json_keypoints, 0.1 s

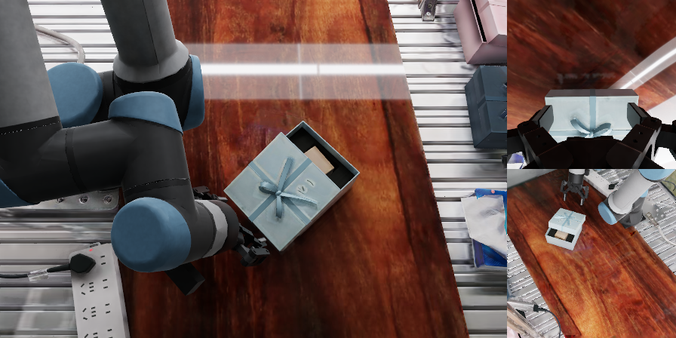R 264 -161 110, 31 29 -91, -69 72 0, 85. Camera 285 -351 818, 0 37 -93, 100 0 0
{"arm": {"points": [227.2, -196.1, 218.8, 300.0, -199.0, 110.0, 227.7, -122.9, 110.2]}}

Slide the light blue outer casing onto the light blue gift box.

{"arm": {"points": [229.1, -191.5, 202.4, 300.5, -195.3, 92.7, 228.8, -118.7, 93.6]}}
